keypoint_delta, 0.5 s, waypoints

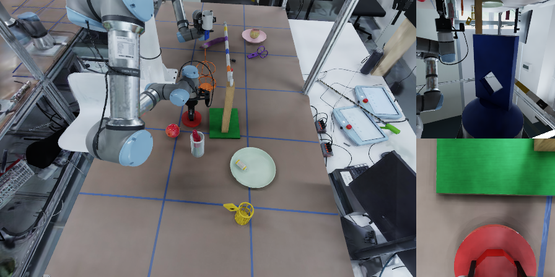R -76 950 819, 0 100 1, 1 1 -100, 53. L 9 670 1323, 23 -34 -91, 97 0 25, 65. Camera 996, 1 82 57, 100 -2 0

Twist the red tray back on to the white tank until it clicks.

R520311571501500460500499541 L500500500461500490539500510
